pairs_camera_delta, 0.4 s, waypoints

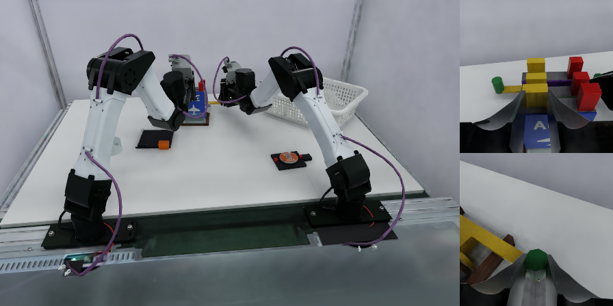R -29 -218 1305, -48 -37 79, 88 -27 40, 22. L -150 -235 1151, 0 -69 73, 100 0 -1, 24. Camera 607, 0 -83 -56

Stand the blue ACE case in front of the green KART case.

R: position x=+0 y=+0 z=+0 grip=-22 | L: position x=+0 y=+11 z=+9 rotation rx=-1.4 ry=-0.5 rz=+0.8 grip=-24
